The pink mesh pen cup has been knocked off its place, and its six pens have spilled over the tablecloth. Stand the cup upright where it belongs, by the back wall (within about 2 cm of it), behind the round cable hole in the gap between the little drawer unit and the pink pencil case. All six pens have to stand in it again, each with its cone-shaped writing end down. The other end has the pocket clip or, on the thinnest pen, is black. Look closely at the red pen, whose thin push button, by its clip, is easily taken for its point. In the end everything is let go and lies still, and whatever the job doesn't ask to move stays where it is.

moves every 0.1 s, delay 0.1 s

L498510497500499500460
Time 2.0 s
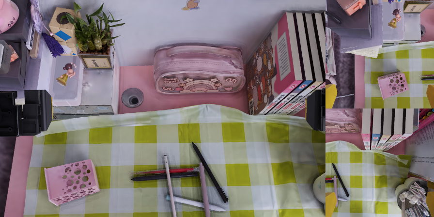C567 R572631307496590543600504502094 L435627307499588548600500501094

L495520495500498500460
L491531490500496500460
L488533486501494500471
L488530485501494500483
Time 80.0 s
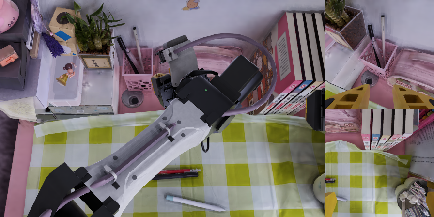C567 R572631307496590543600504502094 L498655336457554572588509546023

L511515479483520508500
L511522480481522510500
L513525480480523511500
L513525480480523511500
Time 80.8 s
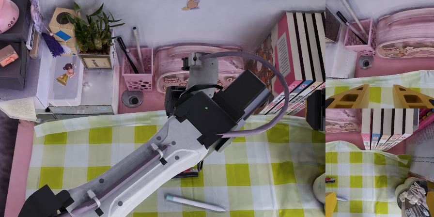C567 R572631307496590543600504502094 L506658327477570568596528504023

L511526477480524510500
L511526477480524510500
L512526477480524510500
L513526478480524510500
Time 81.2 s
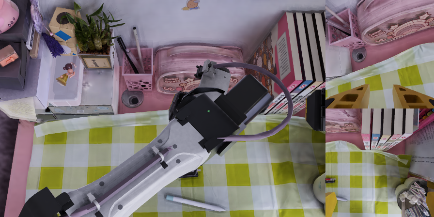C567 R572631307496590543600504502094 L510662322484579560591535478023

L515525479480524509500
L516525481481524508500
L518527482481524508500
L518531482480524510500
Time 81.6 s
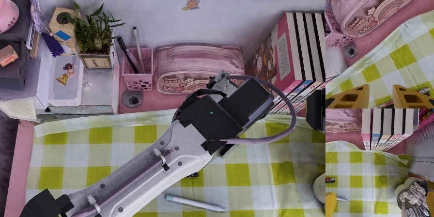C567 R572631307496590543600504502094 L513664316489586550581537454023

L518533482480524510500
L518532482480524509500
L517531482480524508500
L517531482480524508500
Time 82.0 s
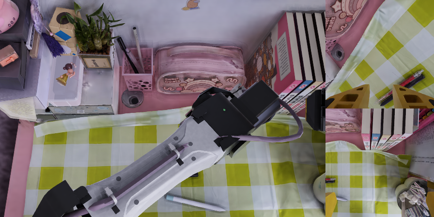C567 R572631307496590543600504502094 L517670312490592537565535432023

L516532482480524508500
L515533481479523509500
L515533481479523509500
L515533482480523508500
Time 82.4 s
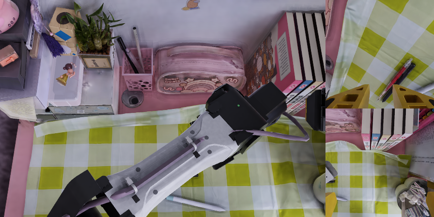C567 R572631307496590543600504502094 L521675307488596524546527415023

L514533482480523507500
L512534483480523507500
L511534483480522507500
L509530486484517505500
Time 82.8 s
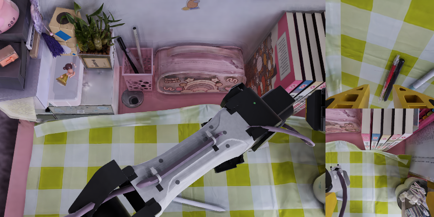C567 R572631307496590543600504502094 L524681304484598512525516405023

L507529488487513504500
L505526490489509503500
L503526490490507503500
L502527490490506503500
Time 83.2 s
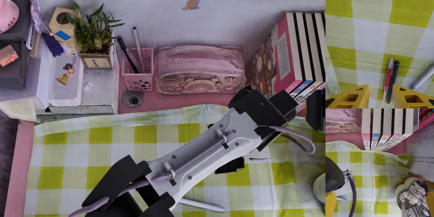C567 R572631307496590543600504502094 L526685302482598507513510401023

L502527490490505503500
L502528489490505503500
L502529489490505503500
L502526490491504503500
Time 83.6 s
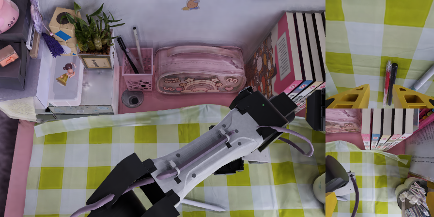C567 R572631307496590543600504502094 L526687301480598505508507401023

L501524491492503502500
L501522492493502502500
L500521491493501502500
L500521491493501502500
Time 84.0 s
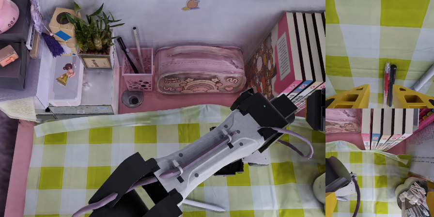C567 R572631307496590543600504502094 L526688301480598504506505400023

L500521491493501502500
L499518492494501502500
L498513494495500502500
L499507497
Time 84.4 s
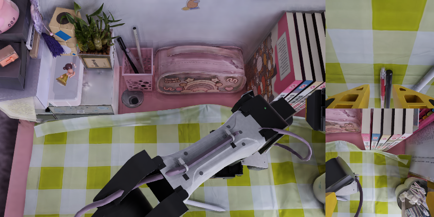C567 R572631307496590543600504502094 L527692299478598499505501400023

L500502499
hold
hold
hold
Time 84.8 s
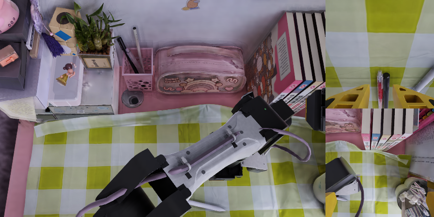C567 R572631307496590543600504502094 L527694298478598497505499400023

L495514503500499501500
L490528504499499503500
L487530502498499505500
L487527501498499505500
L489522504
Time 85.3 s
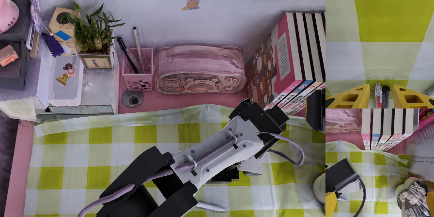C567 R572631307496590543600504502094 L525701297476597496505497400023

L490512506501499500500
L489504506502499499500
L487499507503499498500
L485495507503498499500
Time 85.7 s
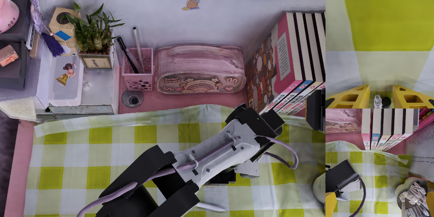C567 R572631307496590543600504502094 L525704297478597497504498400022

L480496507502498500500
L478496506
L476497505
L477497505
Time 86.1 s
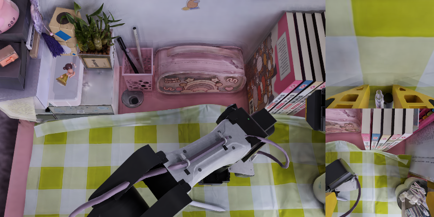C567 R572631307496590543600504502094 L522704298480598498505499400022

L481497504502499502500
L482497504502499502500
L483497504502499502500
L483497504502499502500
